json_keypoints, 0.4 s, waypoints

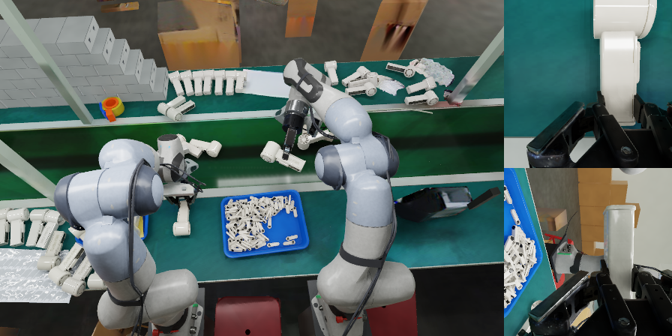R 436 -127 302, -93 31 -18, -19 0 98, 26. L 400 280 24, -37 0 -93, 0 100 -1, 36. Camera -134 19 1192, 52 -3 -86, -6 -100 -1
{"right": {"points": [548.1, -165.1, 323.2, 440.5, -127.2, 279.4, 431.9, -127.4, 324.5]}, "left": {"points": [444.4, 280.7, 135.2, 400.2, 307.9, 23.5, 400.1, 252.3, 23.9]}}

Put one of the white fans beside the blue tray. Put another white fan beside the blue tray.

{"right": {"points": [548.1, -165.2, 323.2, 438.1, -127.2, 292.2, 434.4, -127.3, 311.8]}, "left": {"points": [448.3, 278.8, 132.4, 403.7, 288.6, 20.9, 403.5, 268.5, 21.1]}}
